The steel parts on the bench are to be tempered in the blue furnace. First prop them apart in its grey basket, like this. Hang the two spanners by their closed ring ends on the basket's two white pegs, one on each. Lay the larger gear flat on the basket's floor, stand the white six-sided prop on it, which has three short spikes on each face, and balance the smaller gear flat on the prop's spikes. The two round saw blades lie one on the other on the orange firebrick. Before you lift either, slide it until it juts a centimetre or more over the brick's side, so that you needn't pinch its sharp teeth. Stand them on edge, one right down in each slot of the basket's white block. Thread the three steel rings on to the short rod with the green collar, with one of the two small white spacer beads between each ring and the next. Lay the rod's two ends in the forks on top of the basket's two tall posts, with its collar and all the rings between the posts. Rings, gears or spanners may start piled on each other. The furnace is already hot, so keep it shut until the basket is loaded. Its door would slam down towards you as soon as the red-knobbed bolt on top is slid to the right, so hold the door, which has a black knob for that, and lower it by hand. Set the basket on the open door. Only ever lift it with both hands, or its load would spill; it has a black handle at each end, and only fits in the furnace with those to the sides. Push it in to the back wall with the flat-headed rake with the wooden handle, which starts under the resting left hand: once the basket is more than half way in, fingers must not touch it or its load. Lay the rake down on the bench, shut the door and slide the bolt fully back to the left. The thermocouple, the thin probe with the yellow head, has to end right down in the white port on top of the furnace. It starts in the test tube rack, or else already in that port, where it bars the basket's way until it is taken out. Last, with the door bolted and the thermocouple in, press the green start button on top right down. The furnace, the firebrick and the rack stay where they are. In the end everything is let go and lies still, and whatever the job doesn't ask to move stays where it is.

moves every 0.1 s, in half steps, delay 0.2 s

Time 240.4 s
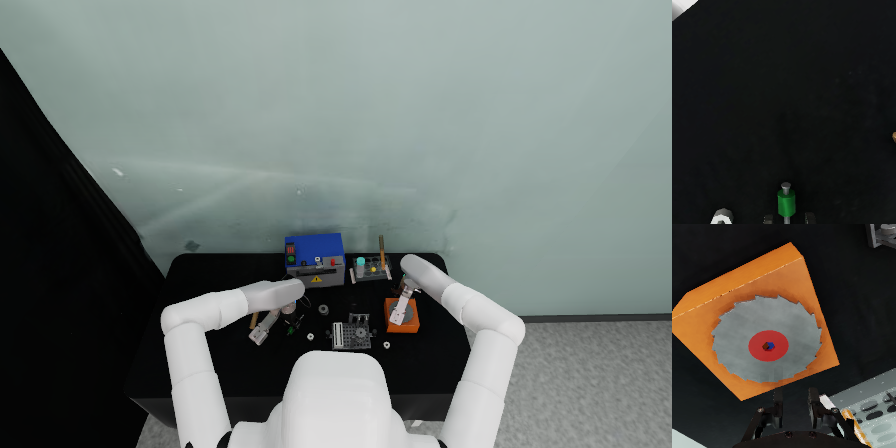C546 R571775420499597526408489537024e598675337 L468784393499600501417499556031e418683344

R502504502499464490500 Le518462507
R502504502499464490500 L494498502
R500516500499476492500
R502530498500486494500
R500526494500494498500e502522500 Le512476503
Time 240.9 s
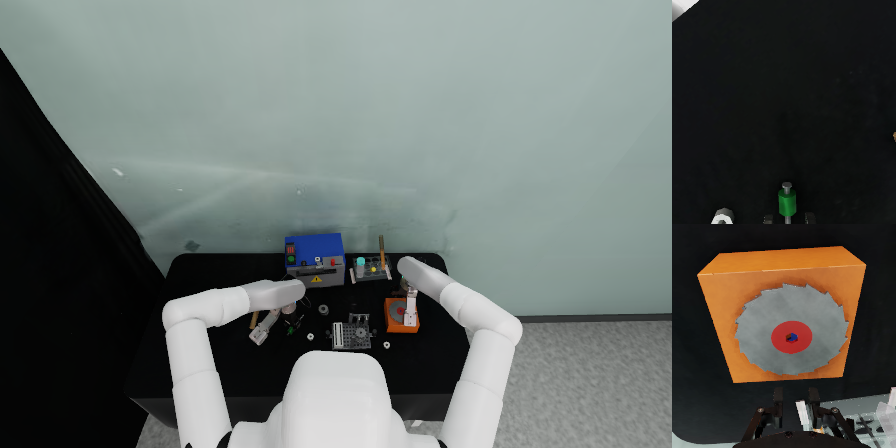C546 R571776421498597526400497507024e597676338 L468784392499600501417499556031e420679345

R504512496e506516498 Le512478503
L498498502
hold
R502504498
R502504498
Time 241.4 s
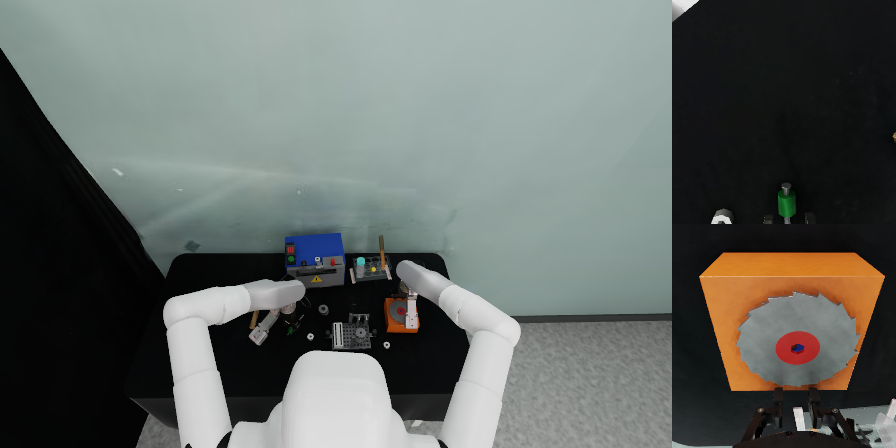C546 R571779421499597526400498502024e597678338 L468784392499600501417499556031e421677345

hold
hold
hold
hold
R499500490 L500526500
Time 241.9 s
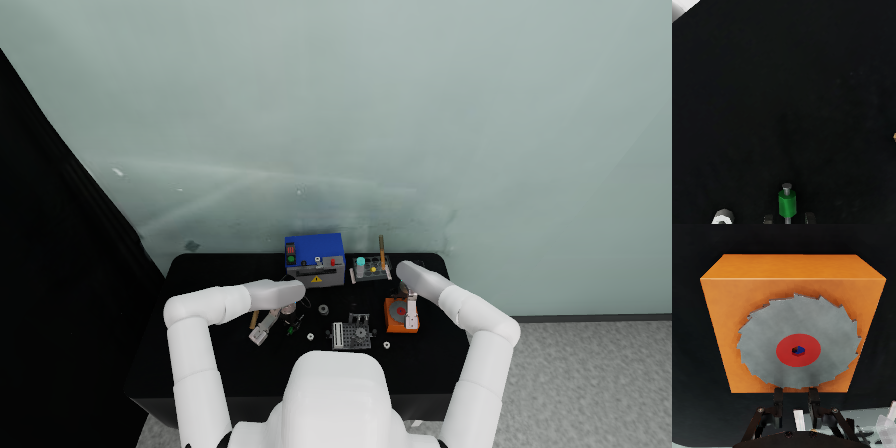C546 R571779420499597526400499501024e598678338 L468784392499600501417499556031e422677346

R501500480 L500552500
R498498474 L498556496
R498496470 L498544496
R496498468 L498522498
R498498470 L498508498
R499498482 L498502502500500500469
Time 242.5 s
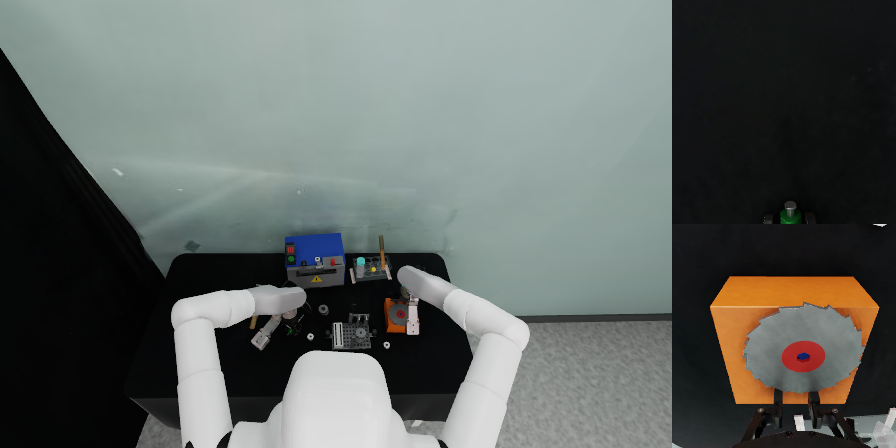C546 R571779415499597526400499501024e601677335 L468793392499600501417499556031e424682347

R500500494 L498502502500500500469
R498500500 L498502500500500500481
L498500500500500500483
L498500500500500500483
L498502500500500500483
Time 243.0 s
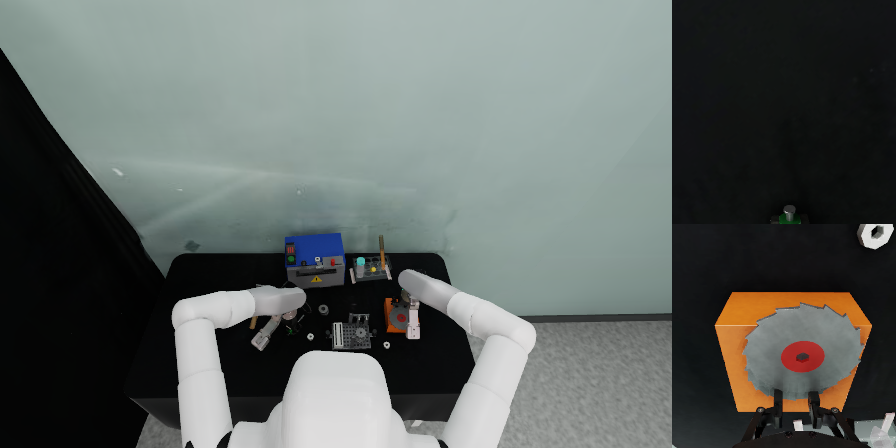C546 R571779412499597526400499501024e604676334 L468794392500600501417499556019e424682347

L500476500
L500450498
L502458504
L502482506e502480500
Le506490502
hold
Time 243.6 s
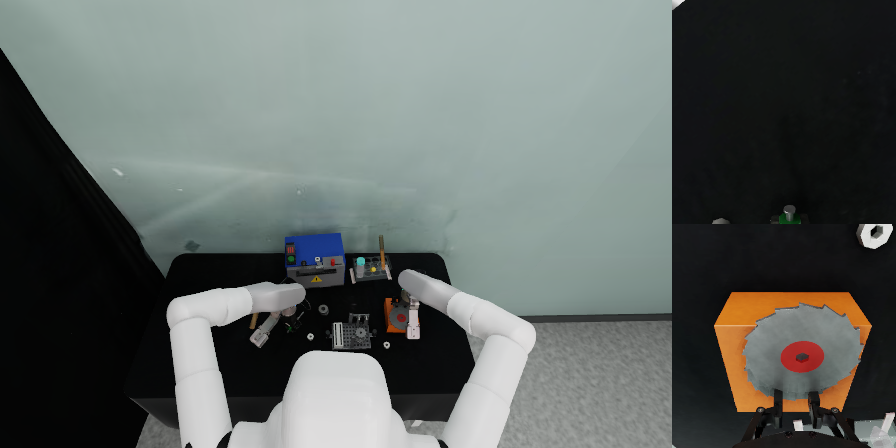C546 R571779412499597526400499501024e603676334 L468788392500600500417499556019e422679346

hold
hold
R500472500 L505492510509508489490
R500446502502502502500 L505484518517514477490
R499434492517516519500 L500474524526522464490
R498440476528528534500 L502468530533528456490
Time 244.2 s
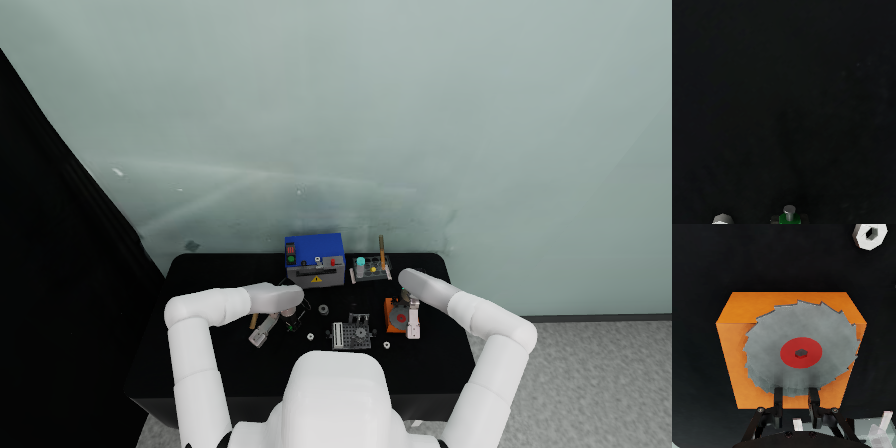C546 R571778411499597525400499501024e604675334 L469788393502600503419500559019e422677346

R501466456533538546500 L500466532535530450490
R495486452538542554500 L498466534537532447490
R496502444538542554500 L494468532539530449490
R498506442538542554500 L492470533539530449490
R498506440536542554500 L492476531533528454490
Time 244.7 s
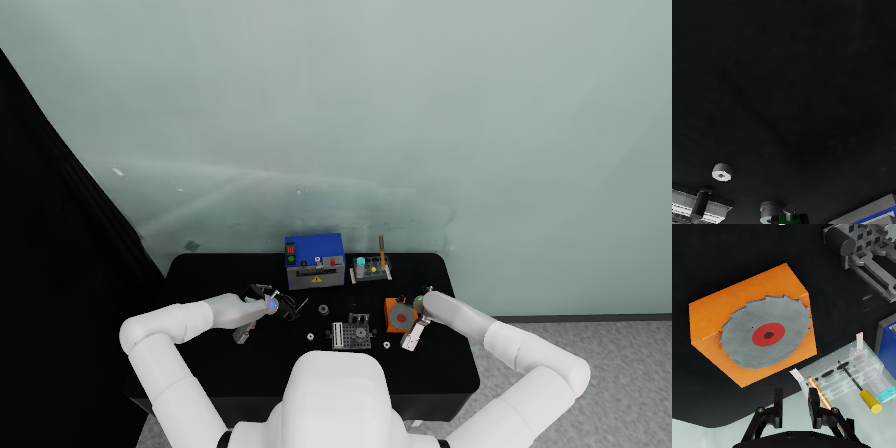C546 R570766407481583553409465523024e623675313 L472779402546585525441509580019e402678334

R500512438534542554500 L490480531531524460490e498558496
R500514438533544552500 L492488525524518470490e506552502
R500518436533544552500 L495494516517514479490
R496520436533542552500 L499498510507506489490
R496520438535542552500e479598509 L498502506
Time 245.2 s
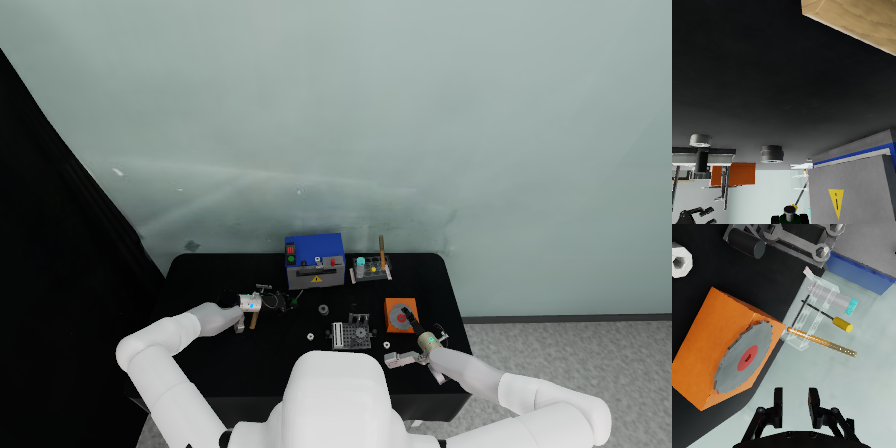C546 R571763395479539589457414527024e631688295 L472771409582549529466500594019e398689330

R494552446529536544500e466618508
R499586452522530537500e454630501
R498588466509518519500
R499568482503508508500
R502532496
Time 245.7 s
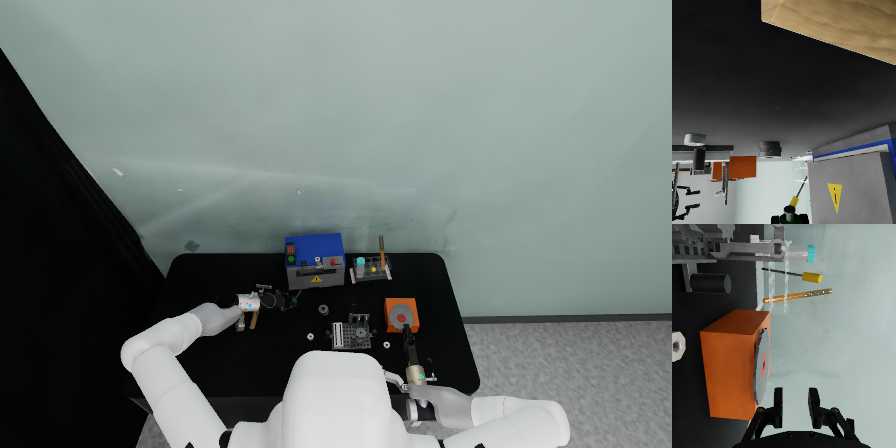C546 R570772384499508600498400508024e625710298 L472771410584546529468499595019e399692331

R502512498e497512490
Re501504490
hold
hold
hold
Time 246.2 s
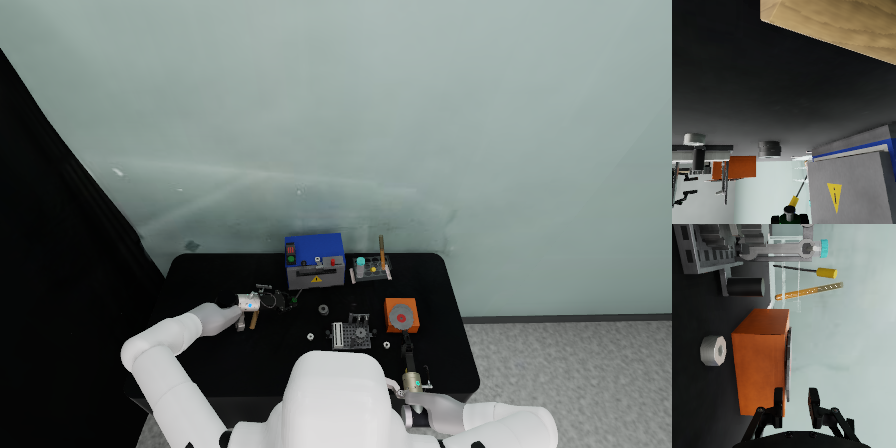C546 R570778383501507600501400507024e621717297 L472771410584546529468499595019e399692331

R501502516
R500502532
R499498544
R499498546
R498496530e496508500
R499494512e499506492
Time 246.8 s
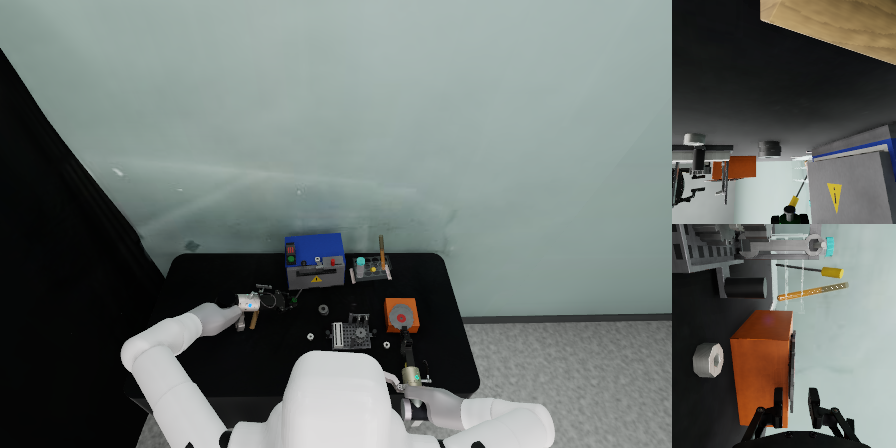C546 R570779387501508600501400508024e620718299 L472771410584546529468499595019e399692331

R502502500500500500476
R502502500500500500476
R500500500500500500486
hold
hold
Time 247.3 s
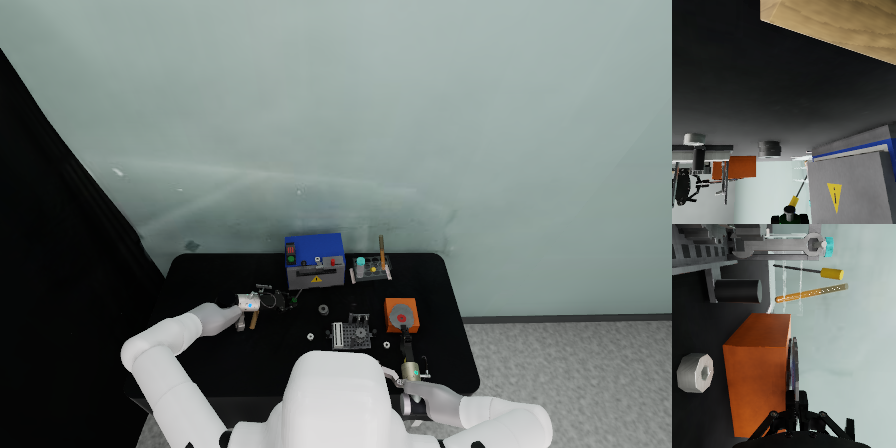C546 R570778391501507600501400507003e620718299 L472771410584546529468499595019e399692331

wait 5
R500476496
R499452492
R477442485494478500498
R455446479488458501498
R442448472484442501498
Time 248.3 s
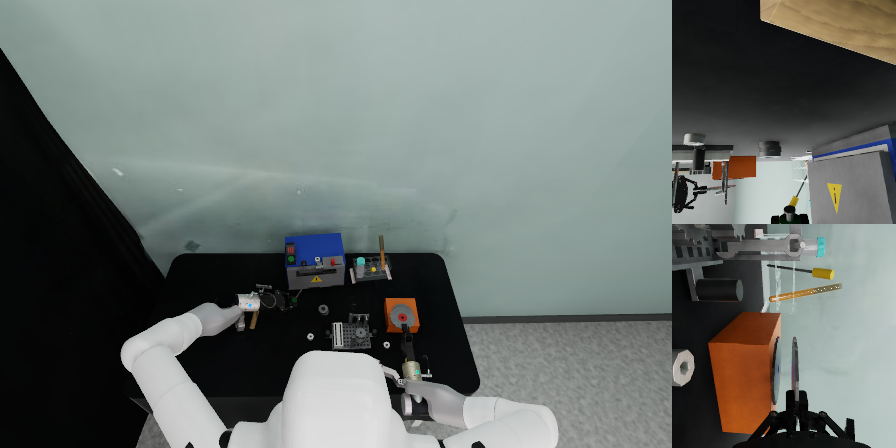C546 R569773389498509600501400509003e623714297 L472771410584546529468499595019e399692331

R432446470480432501498
R434444468480430499498
R432440470482428499498
R430444475482430495498
R431444481484430493498
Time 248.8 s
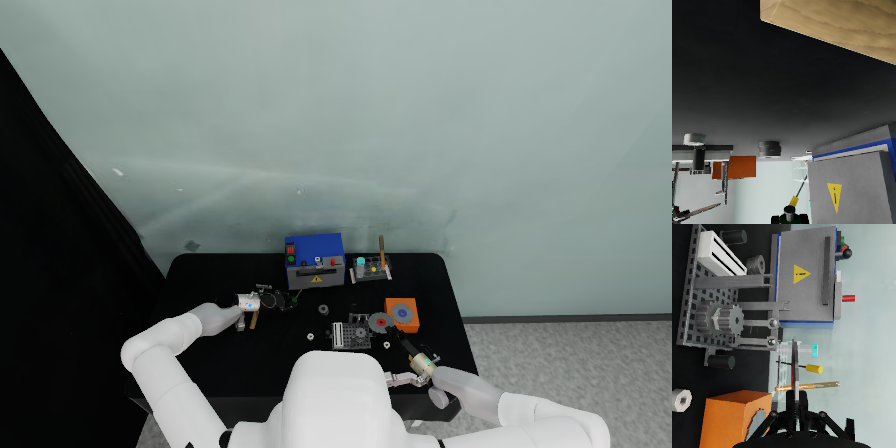C546 R550762380443526578492404526003e632693290 L472771410584546529468499595019e399692331

R432466500490446469498
R435490520498460444498
R429496525504468436498
R430502527506472431498e455512607
R428506527506472431498e434510625
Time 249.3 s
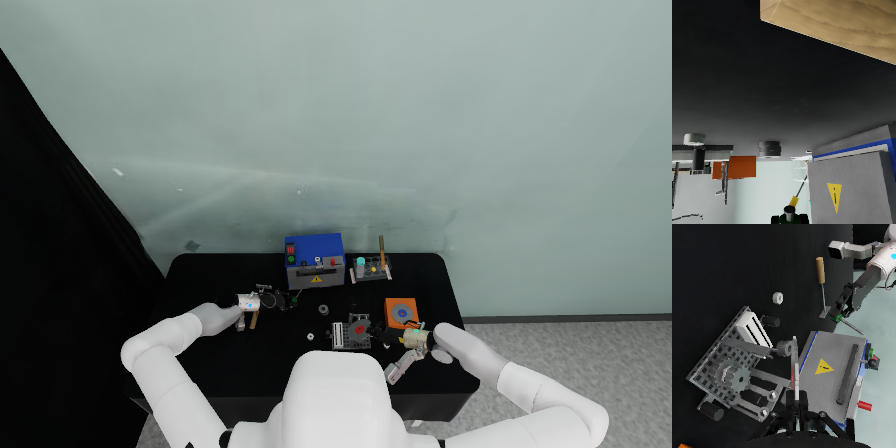C546 R533758377427557537450418527003e629689298 L472771410584546529468499595019e399692331

R427508525506474431498
R432512527505474429498
R430512527505472429498
R439514524506476437498
R447514520505480448498
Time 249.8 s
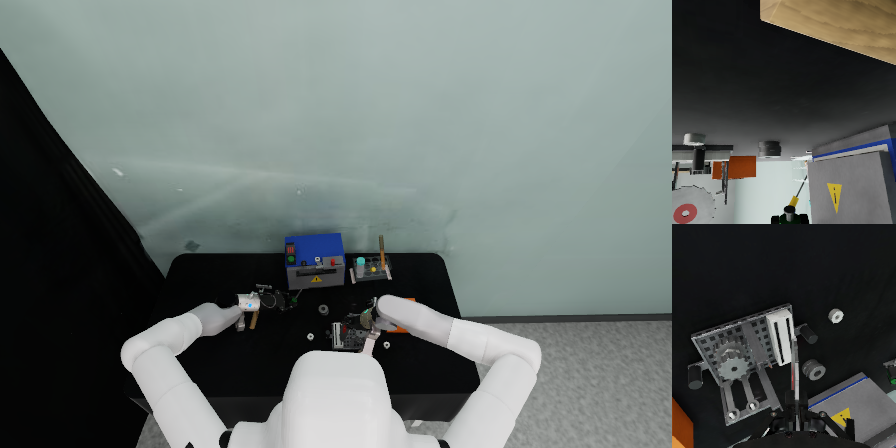C546 R519763382471592527406467508003e609689328 L472771410584546529468499595019e399692331

R471524510502488468498
R482530505501494486498e445472520
R500524504500500494498e475474510
R504504506
R502498502
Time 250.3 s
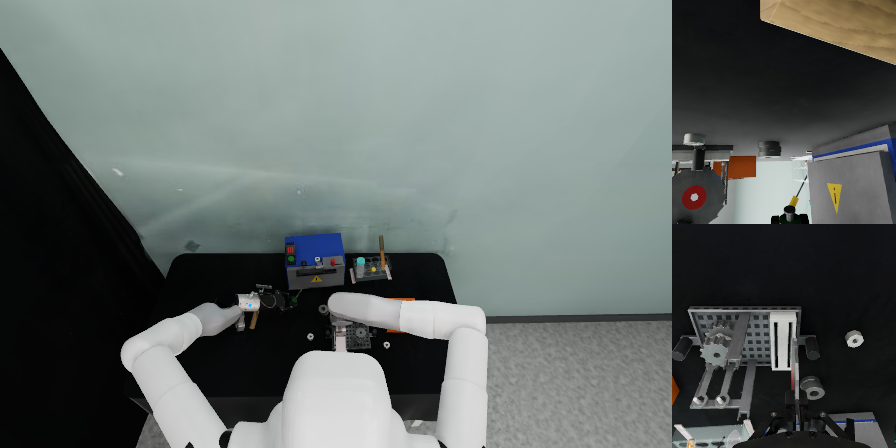C546 R510769385497596527400498496003e585684343 L472771410584546529468499595019e399692331

hold
hold
R502506500
R502512502
R500516502
R500518498e486480505
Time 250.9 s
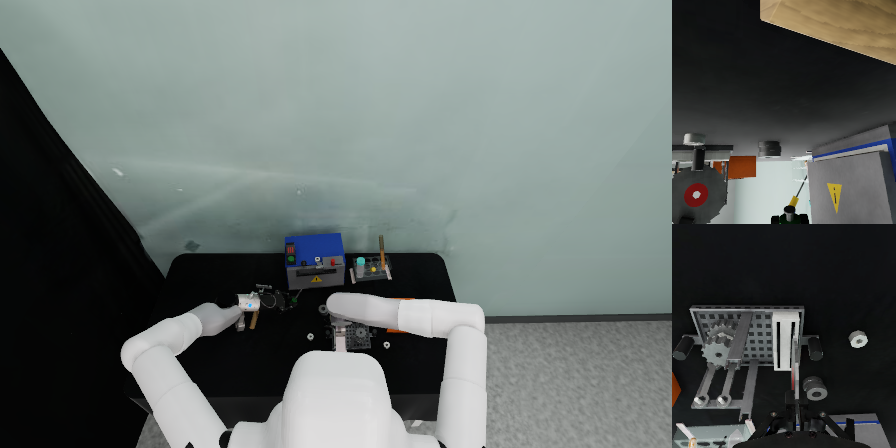C546 R510769386498596527400499496003e584682344 L472771410584546529468499595019e399692331

R500512498e486476503
hold
hold
hold
hold
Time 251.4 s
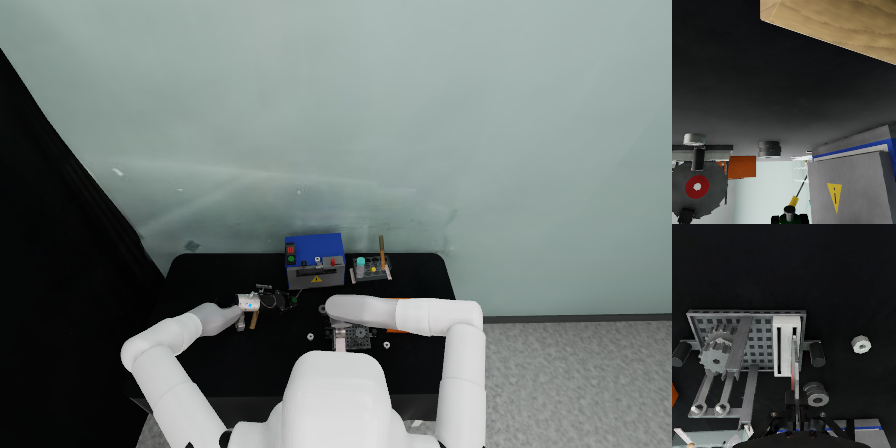C546 R510772386498596527400499496003e582680344 L472771410584546529468499595019e399692331

R500512500
R500524500
R500520498
R500510498e494496502
R500502500500500500514e494492500
R502500502500500498506
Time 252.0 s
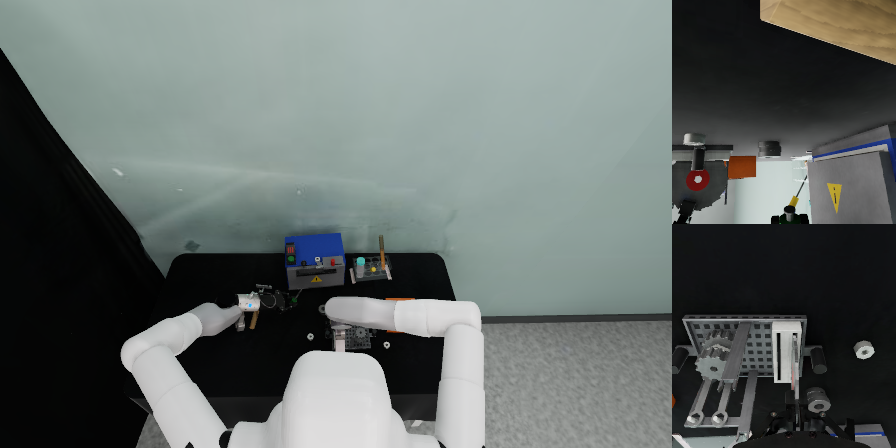C546 R510775386498596527400499497003e581681344 L472771410584546529468499595019e399692331

R500500500
hold
hold
hold
hold
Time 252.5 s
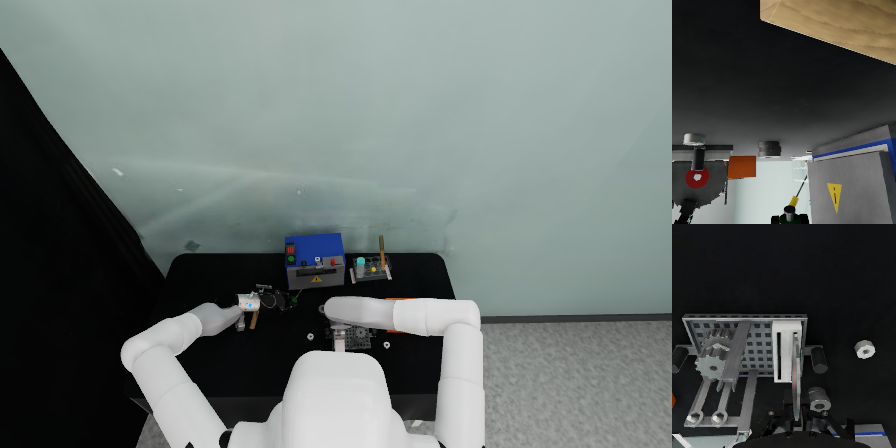C546 R510775386498596527400499497007e581680345 L472771410584546529468499595019e399692331

R496486498
R494470498
R496438498
R504420496
R549438521500502502517e541444481
R595466544496502502517e560454472
R626492562496506498512
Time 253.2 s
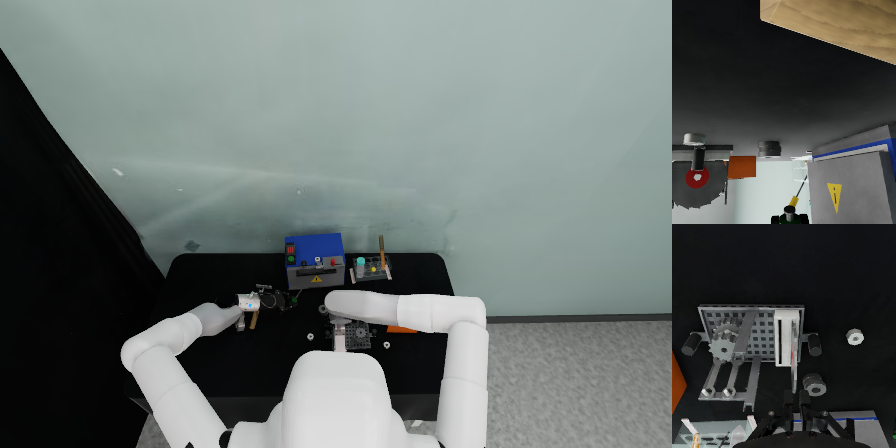C546 R511764385498597526400499496009e584675343 L472771410584546529468499595019e399692331

R625506566496506498500
R625520568496504498500
R625526568496506500500
R623536566496506500500
R619540566496504500500
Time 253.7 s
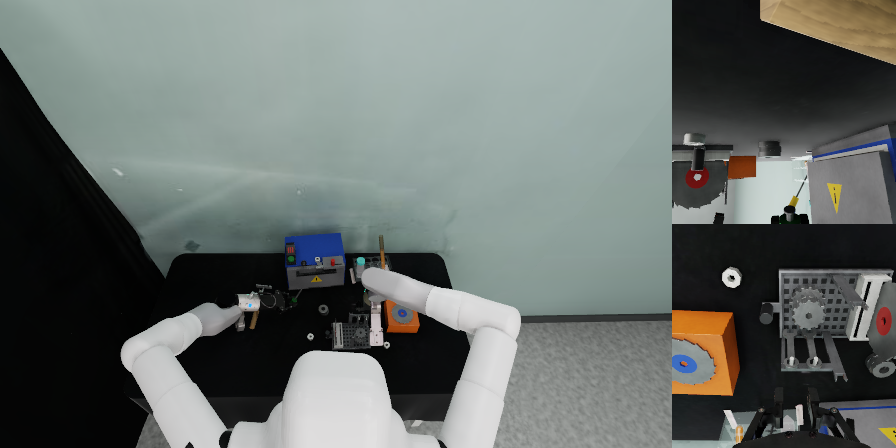C546 R540764399499598521400499497023e596671337 L472771410584546529468499595019e399692331

R612542563496506498500
R606542559496506498500
R581534545
R560526532
R529512516
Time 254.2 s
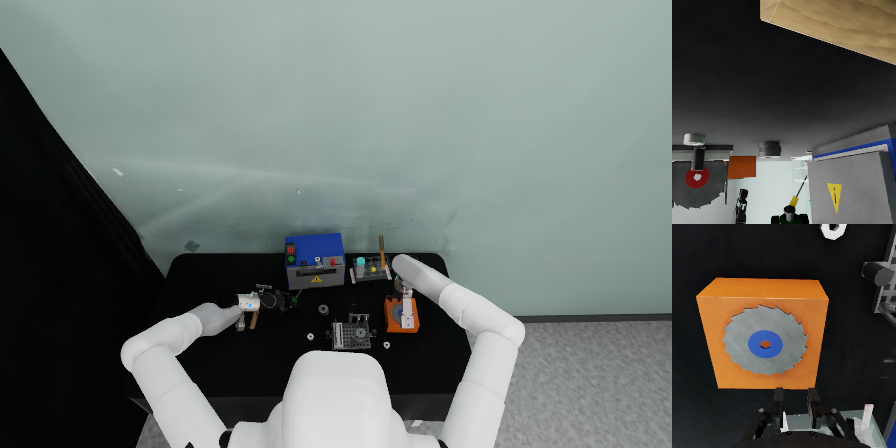C546 R567773415499598518400499500023e599677337 L472771410584546529468499595019e399692331

R510504505
hold
hold
R500512500
R500522500
R500526500
